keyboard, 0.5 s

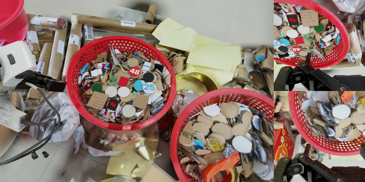R 412 470 60, 16 86 48, -94 -2 35, 88. L -260 475 302, 17 87 46, -93 -1 36, 88. Camera 876, 0 87 49, 100 0 0

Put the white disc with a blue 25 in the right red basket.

L> d48 f28 w16 k4 e3 j2 x22
